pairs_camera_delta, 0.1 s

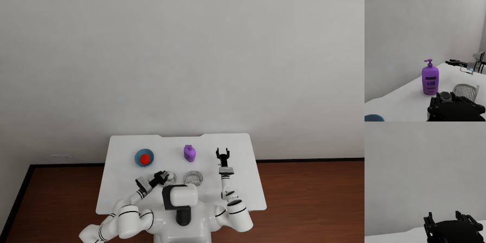R 301 211 1443, 0 -85 53, 100 2 4, 62. L -111 348 1277, 66 -40 64, 72 60 -36, 30. Camera 1464, 1 -54 -84

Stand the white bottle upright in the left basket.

L: position x=+1 y=+1 z=+2 rotation rx=-0.1 ry=+0.3 rz=-0.3 grip=+19
